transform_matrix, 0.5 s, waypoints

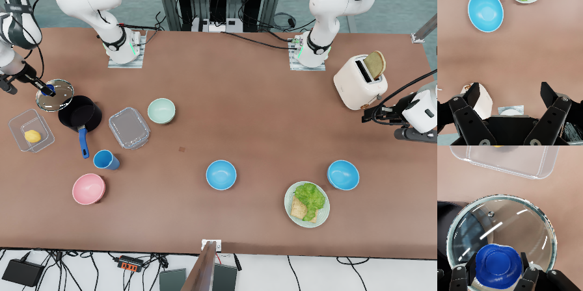R 327 -758 161, -1 1 -100, -63 -78 0, 57. L 565 525 399, -17 -6 -98, -5 -100 7, 89. Camera 868 35 1036, -32 -1 -95, -2 100 0
right matrix: 0.779 -0.626 -0.011 0.327 -0.626 -0.779 0.006 -0.758 -0.012 0.002 -1.000 0.161; gripper: 0.057
left matrix: 0.984 -0.053 -0.171 0.565 -0.064 -0.996 -0.063 0.525 -0.167 0.073 -0.983 0.399; gripper: 0.089

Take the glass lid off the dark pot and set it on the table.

right matrix: 0.786 -0.618 0.005 0.276 -0.618 -0.786 0.012 -0.817 -0.004 -0.012 -1.000 0.138; gripper: 0.016
